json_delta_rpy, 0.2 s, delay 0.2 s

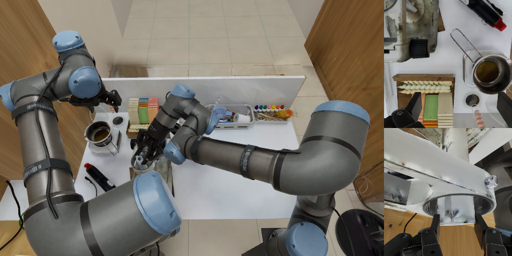R 289 252 244, -47 56 -68, -77 -64 0, 43. L 445 390 337, 0 1 -100, 1 100 1, 88. Camera -93 48 1008, 56 1 -83, -1 -100 -2

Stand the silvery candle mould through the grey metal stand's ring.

{"right": {"position": {"x": -0.5, "y": -0.7, "z": -1.4}, "grip": 0.03}}
